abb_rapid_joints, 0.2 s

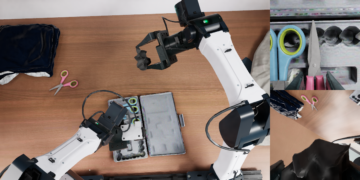R joints 15 113 109 -67 -51 82, 383 -10 266, 0 81 -59, -84 -32 -43, 68. L joints -37 80 32 -26 17 45, 166 60 40, 3 -40 -92, -99 -10 2, 25. Camera 29 33 896, 36 -1 -93, -4 -100 0
T_ROB_R: MoveAbsJ [15.2,112.5,109.4,-66.8,-51.0,82.1], vmax, fine, tool0;
T_ROB_R: g_MoveTo 67.8;
T_ROB_L: MoveAbsJ [-37.5,79.9,31.6,-25.8,17.4,44.8], vmax, fine, tool0;
T_ROB_L: g_MoveTo 25.3;

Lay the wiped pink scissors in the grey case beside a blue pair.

T_ROB_R: g_MoveTo 27.7;
T_ROB_L: MoveAbsJ [-37.4,79.4,31.4,-25.7,17.5,44.8], vmax, fine, tool0;
T_ROB_L: g_MoveTo 40.3;
